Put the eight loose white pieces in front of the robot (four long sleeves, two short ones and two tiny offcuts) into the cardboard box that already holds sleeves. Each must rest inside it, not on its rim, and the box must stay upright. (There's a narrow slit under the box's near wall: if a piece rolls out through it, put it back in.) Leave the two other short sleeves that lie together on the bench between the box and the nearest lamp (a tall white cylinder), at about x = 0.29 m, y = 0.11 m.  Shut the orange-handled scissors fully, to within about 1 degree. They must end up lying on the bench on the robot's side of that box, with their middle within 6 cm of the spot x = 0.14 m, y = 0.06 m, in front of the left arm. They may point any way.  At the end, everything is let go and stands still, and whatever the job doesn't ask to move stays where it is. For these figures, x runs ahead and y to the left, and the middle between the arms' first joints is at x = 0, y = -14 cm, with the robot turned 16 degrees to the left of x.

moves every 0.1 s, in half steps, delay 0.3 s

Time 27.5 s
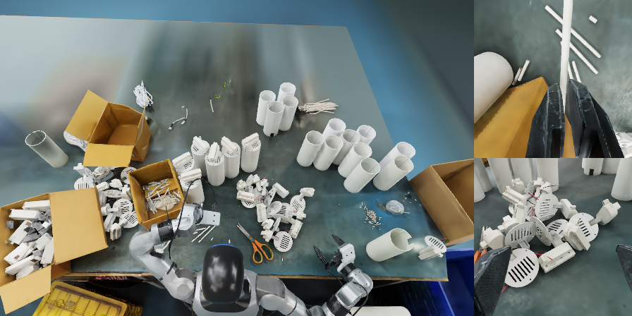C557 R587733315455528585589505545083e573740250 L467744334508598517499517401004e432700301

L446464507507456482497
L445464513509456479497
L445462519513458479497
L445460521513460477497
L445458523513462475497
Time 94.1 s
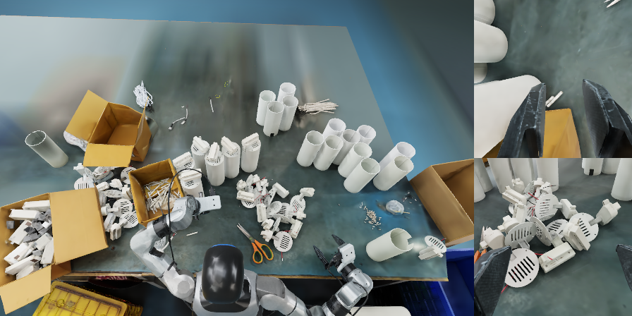C557 R587733315455528585589505545083e573740250 L475741345528591529518525405026e433704306

L425584450473496552500e529520526
L446548467484498535500e517512515
L469520482493500518500e508504506
L486504495498500508500
L492500496
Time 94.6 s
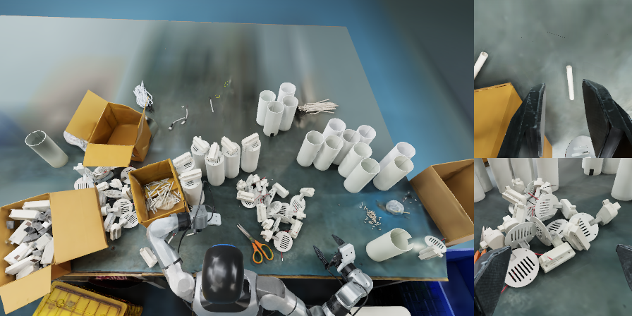C557 R587733315455528585589505545083e573740250 L463769335483599498515500401026e442709315

L494498498
L494496500
L496496500
L496498500
hold
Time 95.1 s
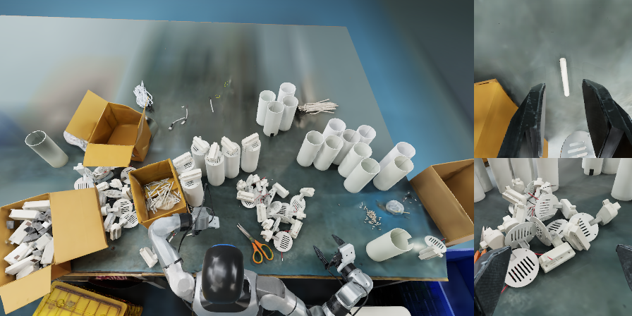C557 R587733315455528585589505545083e573740250 L460771333478597495515499401026e443709316

hold
hold
hold
hold
hold
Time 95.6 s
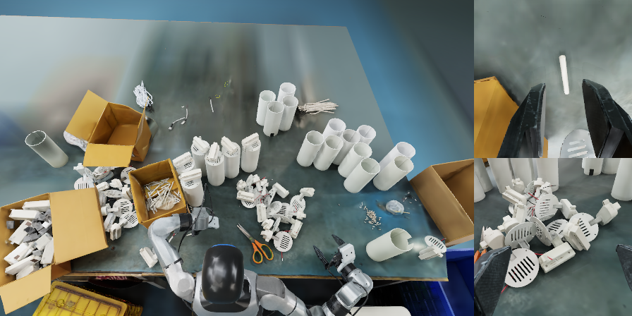C557 R587733315455528585589505545083e573740250 L460771333477597496515499401026e443709316

L500510498
L500520498
L500522498
L504520498
L504518500
L504516500e510496503
L504514500e510490501
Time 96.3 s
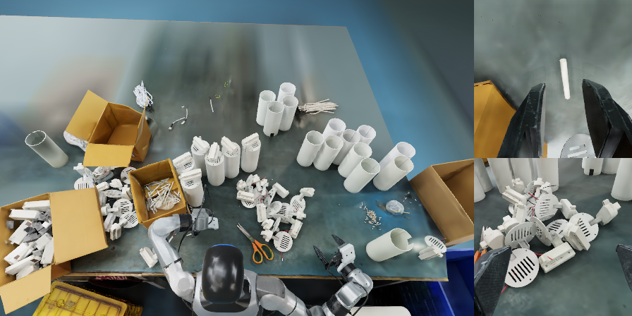C557 R587733315455528585589505545083e573740250 L459774333477597496516500401026e442711317

L504514498
L502512496496500500475
L502504500498500500475
L502504498498500500488
hold
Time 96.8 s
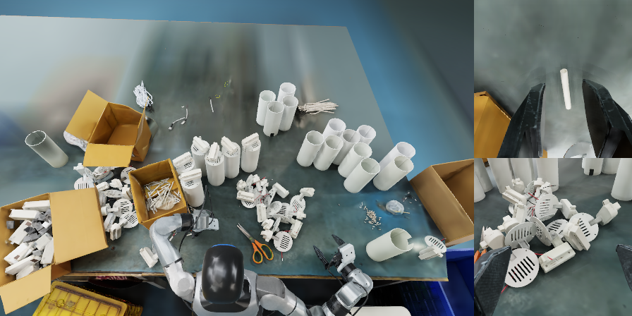C557 R587733315455528585589505545083e573740250 L460776333477597496515500401020e443711317

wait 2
L502478498
L502454498
L521424485503504484497
L538412470504510468497
L548410459508506458497
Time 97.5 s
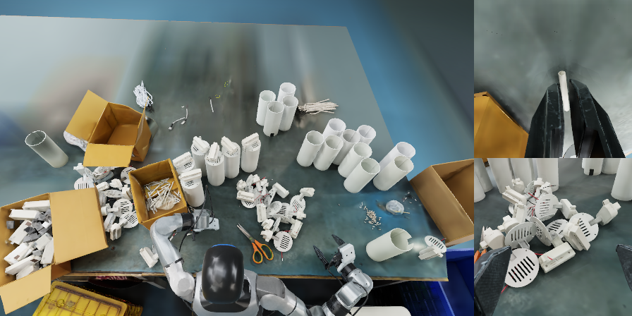C557 R587733315455528585589505545083e573740250 L460775333477597496516499401005e443709316

L548416459510504457497e457462436
L536430470512492459497e461474440
L527440483512484461497
L516452495510476465497
L512450507512474467497
